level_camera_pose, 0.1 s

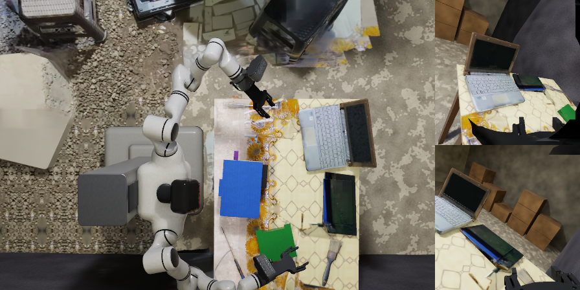R 306 1813 -480, 85 42 32, 50 -43 -75, 62. L 179 1773 90, 63 49 -61, -37 -50 -79, 51. Camera 1998, -1 100 -3, 100 1 0
R577953130585542532550457425062 L545943273563549439463450421051

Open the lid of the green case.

R576954131584544532552452429062 L540944269561547436464445425050
